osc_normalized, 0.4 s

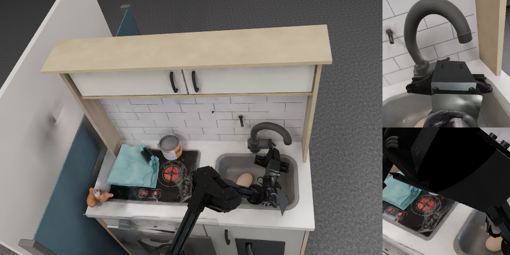R 374 -238 117, 98 -9 -16, -13 -96 -26, 3. Camera -189 -227 984, 59 22 -78, 13 -98 -17

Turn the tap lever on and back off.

[0.181, 0.003, 0.026, -0.003, -0.003, 0.002, 0.90]
